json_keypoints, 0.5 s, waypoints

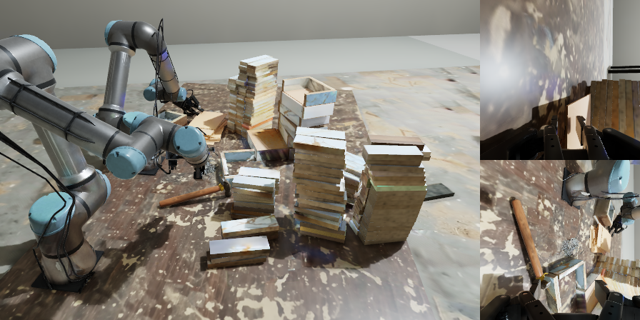R 351 -3 224, -10 76 -64, -8 64 77, 77. L 139 830 41, 88 -11 -46, 46 -5 89, 30. Camera 613 -978 819, -12 85 -51, 99 14 0
{"right": {"points": [363.9, -94.4, 301.2, 355.4, -34.3, 187.0, 347.4, 27.4, 260.9]}, "left": {"points": [32.9, 842.9, 96.3, 150.0, 828.5, 63.2, 127.3, 831.0, 19.0]}}

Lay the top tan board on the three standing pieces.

{"right": {"points": [364.1, -94.6, 301.4, 355.5, -34.3, 187.4, 347.5, 27.0, 260.9]}, "left": {"points": [41.6, 841.0, 95.8, 152.3, 827.5, 50.3, 143.1, 828.6, 32.0]}}
